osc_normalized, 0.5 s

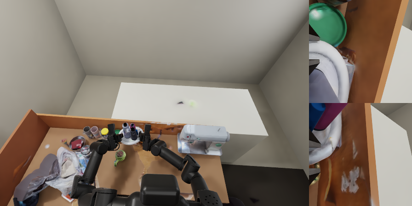R 572 132 142, 73 25 -64, 13 -96 -23, 32. L 535 327 143, 66 -5 -75, 14 -97 18, 29. Camera -42 23 1329, 63 2 -78, 6 -100 2

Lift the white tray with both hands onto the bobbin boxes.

[-0.227, -0.256, 0.321, -0.002, -0.001, -0.001, 0.37, -0.335, 0.225, 0.336, 0.000, 0.000, 0.000, 0.46]
